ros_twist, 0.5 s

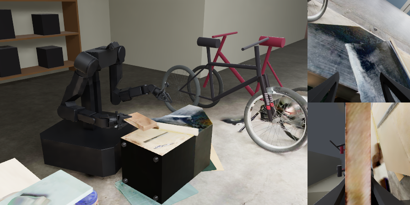R 291 -195 97, 80 60 -4, -6 1 -100, 31. L 430 206 101, 88 -25 -41, -8 -92 40, 69. Camera 982 -1671 802, -32 88 -34, 94 34 0

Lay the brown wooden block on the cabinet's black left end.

right_twist: {linear: {x: 0.075, y: 0.107, z: 0.027}, angular: {x: -0.01, y: -0.01, z: 0.08}}
right_gripper: {position: 0.000}
left_twist: {linear: {x: -0.019, y: -0.038, z: 0.015}, angular: {x: -0.42, y: 0.10, z: -0.10}}
left_gripper: {position: 0.070}
